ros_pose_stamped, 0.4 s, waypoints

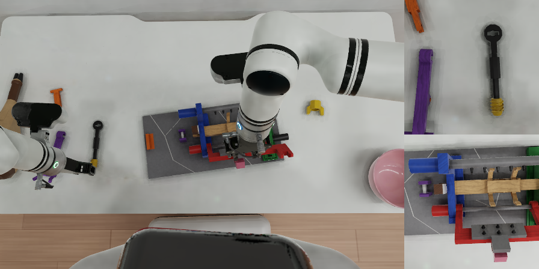R 246 -76 217, -18 -1 -98, 12 -99 -1, 33. L 229 308 100, -3 -5 -100, -9 -100 5, 32. Camera 145 3 861, 22 1 -98, -2 -100 -2
right_pose: {position: {x: 0.2463, y: -0.0762, z: 0.2175}, orientation: {x: 0.994, y: 0.061, z: -0.089, w: 0.002}}
right_gripper: {position: 0.0328}
left_pose: {position: {x: 0.2290, y: 0.3084, z: 0.1000}, orientation: {x: 0.999, y: -0.044, z: -0.014, w: 0.023}}
left_gripper: {position: 0.0322}

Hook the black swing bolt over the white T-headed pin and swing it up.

right_pose: {position: {x: 0.2463, y: -0.0762, z: 0.2175}, orientation: {x: 0.994, y: 0.062, z: -0.089, w: 0.002}}
right_gripper: {position: 0.0335}
left_pose: {position: {x: 0.2279, y: 0.3157, z: 0.0996}, orientation: {x: 1.000, y: -0.010, z: -0.024, w: -0.003}}
left_gripper: {position: 0.0329}
